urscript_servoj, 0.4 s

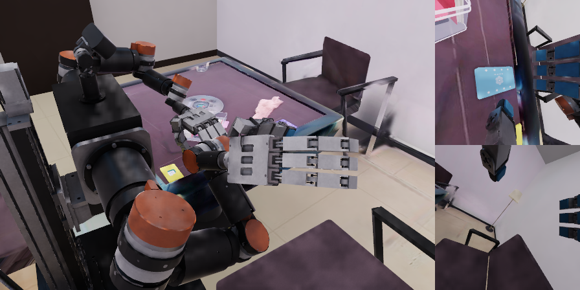R joints 154 -98 31 106 -101 -115 -113, 369 -449 351, 93 1 -36, 0 100 2, 140, tips -102 -34 150, -163 -199 128, -134 -218 126, -105 -236 123. L joints -165 -77 -1 84 -21 17 133, 322 1 44, 12 -21 -97, 55 -80 24, 65, tips -101 58 140, -113 137 142, -86 154 141, -54 162 136. Camera -92 -880 768, 40 72 -57, 88 -48 0
servoj([2.6946, -1.7123, 0.5332, 1.8436, -1.7656, -2.0016, -1.9762]) # right
rq_move(3) # right
set_thumb([-0.102, -0.034, 0.150]) # right
set_index([-0.163, -0.199, 0.128]) # right
set_middle([-0.134, -0.218, 0.126]) # right
set_ring([-0.105, -0.236, 0.123]) # right
servoj([-2.8763, -1.3505, -0.0256, 1.4730, -0.3670, 0.3053, 2.3260]) # left
rq_move(142) # left
set_thumb([-0.101, 0.058, 0.140]) # left
set_index([-0.113, 0.137, 0.142]) # left
set_middle([-0.086, 0.154, 0.141]) # left
set_ring([-0.054, 0.162, 0.136]) # left

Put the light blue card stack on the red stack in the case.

set_ring([-0.105, -0.237, 0.123]) # right
servoj([-2.8139, -1.3644, -0.0505, 1.4443, -0.2310, 0.3308, 2.2541]) # left
rq_move(140) # left
set_index([-0.113, 0.136, 0.142]) # left
set_middle([-0.086, 0.153, 0.141]) # left
set_ring([-0.054, 0.161, 0.136]) # left
